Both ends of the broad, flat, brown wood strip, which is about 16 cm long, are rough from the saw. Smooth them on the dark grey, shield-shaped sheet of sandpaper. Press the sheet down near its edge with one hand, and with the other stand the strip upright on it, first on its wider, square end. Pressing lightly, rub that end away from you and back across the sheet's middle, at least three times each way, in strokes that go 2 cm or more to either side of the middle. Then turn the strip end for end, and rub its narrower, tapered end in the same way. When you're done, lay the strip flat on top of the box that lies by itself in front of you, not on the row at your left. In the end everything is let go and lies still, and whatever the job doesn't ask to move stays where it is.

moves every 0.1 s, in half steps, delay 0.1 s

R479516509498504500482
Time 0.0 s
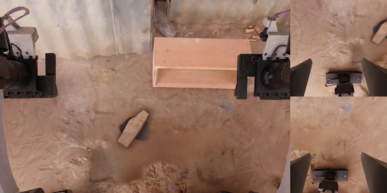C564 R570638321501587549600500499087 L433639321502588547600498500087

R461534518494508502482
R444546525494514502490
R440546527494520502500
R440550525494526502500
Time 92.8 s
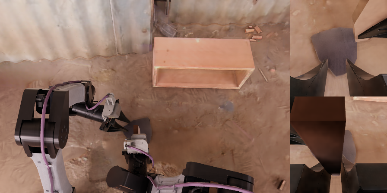C564 R496703313502524597600495499013 L487707321593530482482497402031

R480454595494522542490 L485482517504492496500
R478454597493520544490 L489482517504492494500
R480454595493518544490 L491482516504492494500
R480454595493516544490 L491480514502494494500
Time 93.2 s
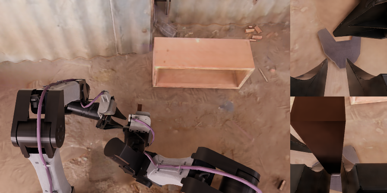C564 R495700329508534594599511487013 L484706324594530486486497401031

R480454597491516544490 L493478514502494494500
R480454593494516542490 L495480516502494494500
R481450591493514544490 L499480512502494494500
R483446591491512544490 L501478510500496494500
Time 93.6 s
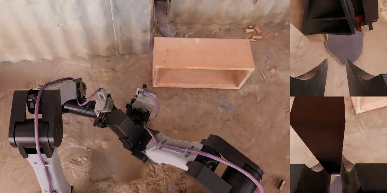C564 R494696342508544589594525479013 L482705325595529488488497401031

R485446585494512540490 L502476508498496494500
R487438585493512544490 L501474510500496494500
R489436585491512544490 L503476510
R491438578494512540490 L504478508
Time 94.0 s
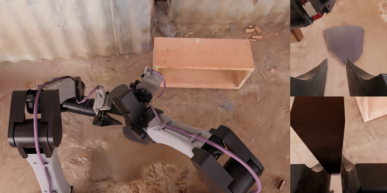C564 R494692351505554584589536472013 L482703326595528489489496401031

R495432580494514542490 L506478504
R501432580491514544490 L508478502500498498500
R502438572496514538490 L508478502
R508432573496514540490 L510478501502500498500
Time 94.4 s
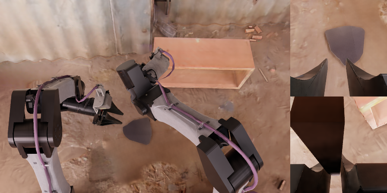C564 R495686361500562579579548462013 L482703326595528489490495401031

R514430573490516541490 L512476501
R510436563496514536490 L510476501
R516430567498516538490 L512478499506504498500
R522430565492518540490 L516478495506506500500
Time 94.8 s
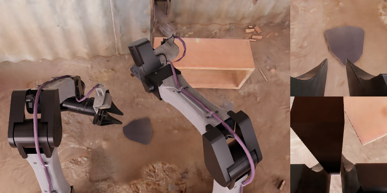C564 R497680369493570571567556451013 L482702326595528489490494401031

R530426572487518545490 L521480491508508500500
R542424575487522549490 L523484487510508501500
R550432567485522549490 L521484487510508503500
R551438559485520549490 L519484483510508503500
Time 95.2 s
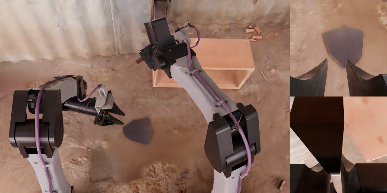C564 R505673377485577562548561437013 L484702326595529487487497401031

R555446551483518549490 L519484477506508502500
R561450546483518547490 L517486477504508502500
R568454540483518547490 L515486477504508502500
R570454536485516547490 L513486477504508502500
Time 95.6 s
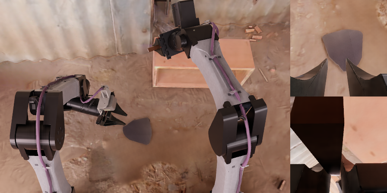C564 R515670381474581553529559425013 L486702325594530485484498401031

R570458530487516545490 L513484477504506502500
R563460526490512541490 L513484477504506502500
R551462521494510536490 L513484479504506500500
R529478520501506522490 L511486485504504500500
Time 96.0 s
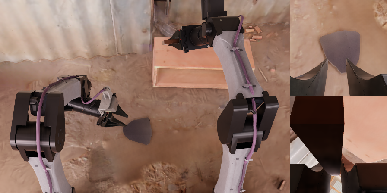C564 R526668384462580547510554416013 L487701323594531483483498402031

R513494517505504512490 L509488484
R507504514506502504490 L509488484
R507514510 L509486486
R509506511 L509486486
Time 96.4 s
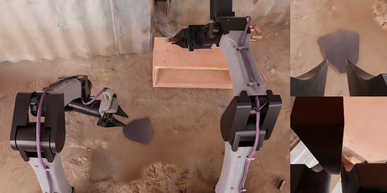C564 R527669385457578546507553416013 L487701322593531482482499402031

R511506513506504500490 L507488490
R511506513506504500490 L504496494
R511510511504504498490
R511506511506504498490
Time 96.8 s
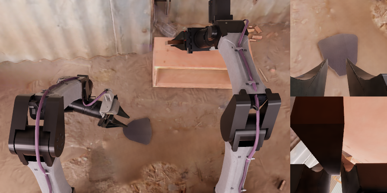C564 R527672385457578546507553416013 L488700321593531482481500402031

R511500513506504498490
R512498509506504498490
R514496509504504496490
R514496507504506496490
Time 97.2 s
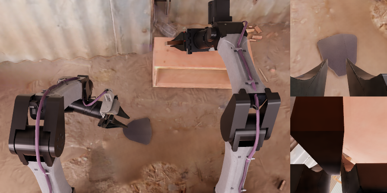C564 R527672385456577546507554416013 L488700321593531482481500402031

R514496509504506496490
R516496507504506496490
R514496507504506496490
R510496505
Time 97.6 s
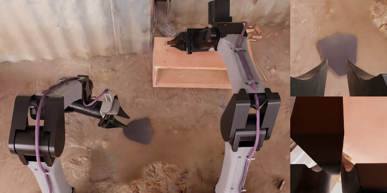C564 R527672385456576547506555417013 L488700321593531482481500402031

R510496505
R510496505
R508496502
R508496502
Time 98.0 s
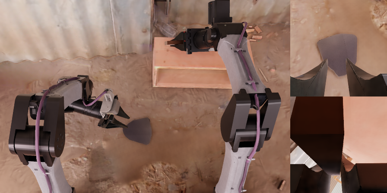C564 R527672386457576548506555417013 L488700321593531482481500402031

R506496502
R506496502500500498517
R504496500500500498517
R504498492502500500514
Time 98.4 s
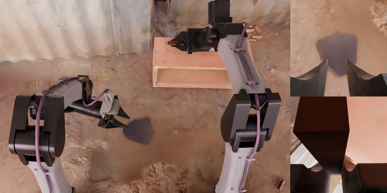C564 R529673386460578549505555417028 L488700321593531482481500402031

R497496484
R494496474
R494484474504496504500
R494484468502494504500
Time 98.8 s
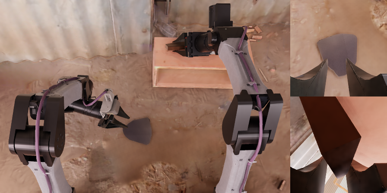C564 R529675383460578548505554416028 L488700321593531482481500402031

R494486466502494504500
R494480458504494504500
R495476450504494504500
R496456438502494504532
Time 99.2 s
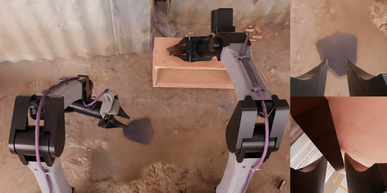C564 R530674376461579548504554416036 L488700321593531482481500402031

R496436432504494504532
R496408432506494504518
R496394432506492504500
R492422457506492504500
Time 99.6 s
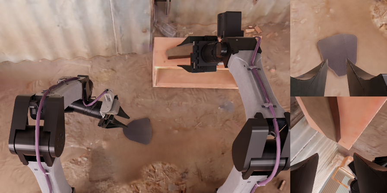C564 R532662364461579547504553415060 L488700321593531482481500402031

R489450485508492504500
R488470499506492504500
R488478499504492504500
R488478501506492504500
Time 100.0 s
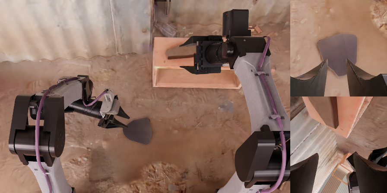C564 R532660363461579548504553415060 L488700321593531482481500402031

R488478503506492504500
R490482501504494504500
R490490499502494504500
R492498500
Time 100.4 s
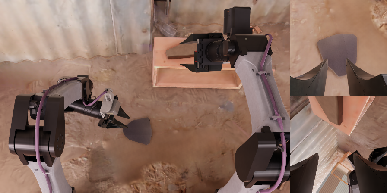C564 R531657364460577549505556417060 L488700321593531482481500402031

R494502500
R496504500
R498506500
R498508500
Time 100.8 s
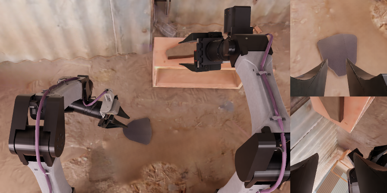C564 R531657364458577549506556417060 L488700321593531482481500402031

R500508502
R500508502
R500506502
R500506500
R500504502
R502502502
R502502500
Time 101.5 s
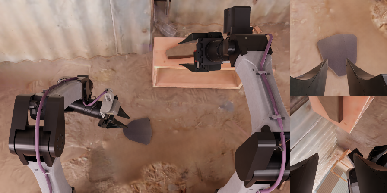C564 R531657364458577548506555417060 L488700321593531482481500402031

hold
hold
hold
hold
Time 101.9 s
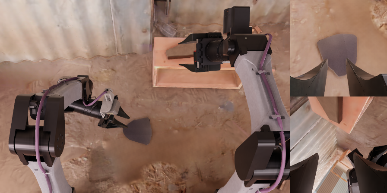C564 R531657364458577548506555417060 L488700321593531482481500402031

hold
hold
hold
hold
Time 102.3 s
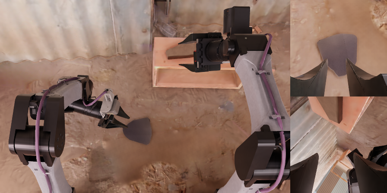C564 R531657364458577548506555417060 L488700321593531482481500402031

hold
hold
hold
hold
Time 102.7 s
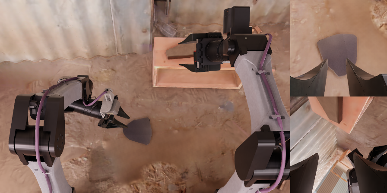C564 R531657364458577548506555417060 L488700321593531482481500402031

done
